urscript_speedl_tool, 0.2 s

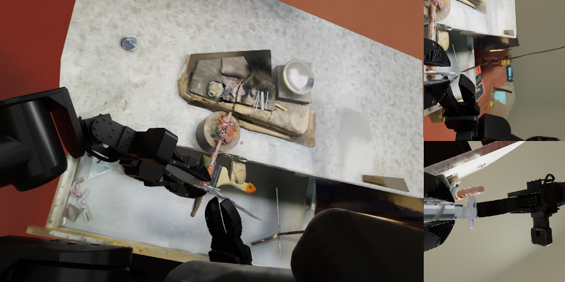R 282 656 -7, -33 -32 89, 47 -87 -14, 24. L 227 624 33, 88 34 -32, -34 0 -94, 19. Camera 722, 37 91 18, 93 -37 0

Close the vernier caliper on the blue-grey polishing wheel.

speedl(in_tool([0.000, 0.000, 0.000, 0.00, 0.00, 0.00]), a=5) # right
rq_move(255) # right
speedl(in_tool([-0.001, 0.002, 0.001, 0.00, -0.01, -0.01]), a=5) # left
rq_move(255) # left
